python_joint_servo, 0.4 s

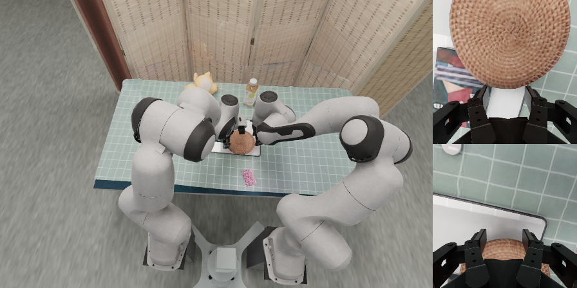R joints -46 35 59 -132 -51 140 83, 487 -109 58, 0 -1 -100, -97 -23 0, 50. L joints -26 16 2 -138 0 153 7, 453 50 57, 0 1 -100, -97 -23 0, 50. Camera -173 49 1139, 49 3 -87, 10 -99 2
right.servo_j([-0.809, 0.616, 1.037, -2.307, -0.887, 2.438, 1.440])
right.gripper.move(0.050)
left.servo_j([-0.453, 0.276, 0.036, -2.410, 0.000, 2.675, 0.129])
left.gripper.move(0.050)

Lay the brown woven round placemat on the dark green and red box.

right.servo_j([-0.637, 0.700, 0.989, -2.162, -0.890, 2.372, 1.505])
left.servo_j([-0.368, 0.282, 0.053, -2.395, -0.027, 2.676, 0.254])
